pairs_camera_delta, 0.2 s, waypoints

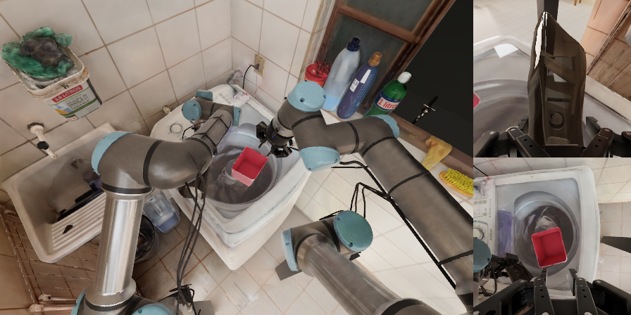R 101 -29 782, -18 35 92, 67 73 -15, 36. L -169 14 1081, -11 90 41, -99 -13 1, 88. Camera 1081, 0 -53 -85

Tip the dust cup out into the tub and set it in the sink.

R: position x=+0 y=+0 z=+0 rotation rx=+0.1 ry=+0.0 rz=+0.0 grip=-1 | L: position x=+0 y=+1 z=+1 rotation rx=-0.4 ry=-0.1 rz=+0.1 grip=-40
